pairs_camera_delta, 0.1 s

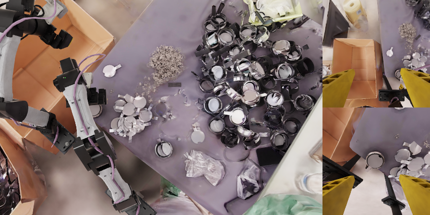R -282 -21 1158, 1 26 97, 100 -8 2, 94. L -354 -266 1019, 32 -13 94, 77 62 -17, 94. Camera 1240, 0 -25 -97

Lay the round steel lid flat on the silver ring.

R: position x=-1 y=-2 z=-1 rotation rx=+0.4 ry=-0.5 rz=+0.2 grip=+1 | L: position x=+0 y=+0 z=+0 grip=+1
